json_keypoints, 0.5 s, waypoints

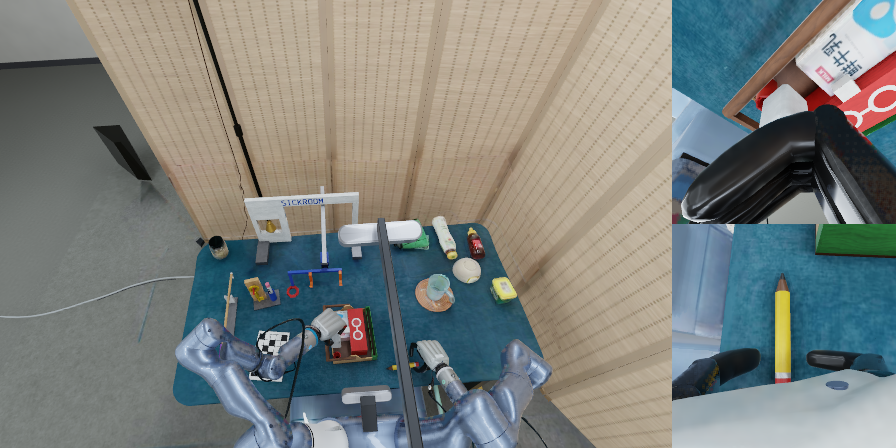R 241 -191 54, -4 57 -82, 100 8 0, 34, tips -7 93 119, -23 119 144, -25 79 89, -39 79 74, -58 82 68. L 313 80 136, -24 -24 -94, 71 -70 -1, 30, tips 3 95 122, 24 120 144, 24 77 86, 39 75 74, 56 75 66. Camera -57 62 1249, 62 -1 -79, -5 -100 -3
{"right": {"points": [245.6, -259.5, 151.9, 213.8, -193.0, 53.4, 267.9, -188.9, 53.7], "thumb": [-7.0, 93.4, 119.2], "index": [-22.7, 119.4, 144.5], "middle": [-24.7, 79.0, 88.6], "ring": [-39.1, 79.3, 73.8], "little": [-57.5, 82.2, 67.9]}, "left": {"points": [342.3, 108.7, 248.5, 331.0, 62.0, 135.6, 295.0, 97.3, 135.9], "thumb": [3.4, 95.1, 121.6], "index": [23.8, 120.3, 144.3], "middle": [24.1, 77.3, 86.3], "ring": [39.5, 74.9, 74.3], "little": [56.3, 75.4, 65.8]}}

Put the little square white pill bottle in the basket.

{"right": {"points": [245.5, -259.6, 152.3, 214.9, -193.1, 53.8, 266.4, -189.2, 54.0], "thumb": [-7.2, 92.7, 120.2], "index": [-22.7, 119.5, 144.5]}, "left": {"points": [344.7, 98.3, 232.8, 328.8, 57.4, 119.8, 304.2, 81.5, 119.8], "thumb": [3.4, 95.0, 121.8], "index": [23.8, 120.2, 144.3]}}
